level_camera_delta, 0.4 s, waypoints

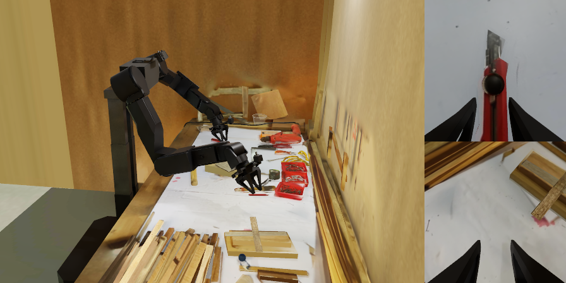R 166 701 1392, 47 72 -50, -73 0 -68, 37. L 64 774 2148, 36 90 -24, -55 -1 -84, 39. Camera 807, 0 34 94, 100 0 0

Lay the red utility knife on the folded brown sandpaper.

R500500500500500500501 L506438458498506497461
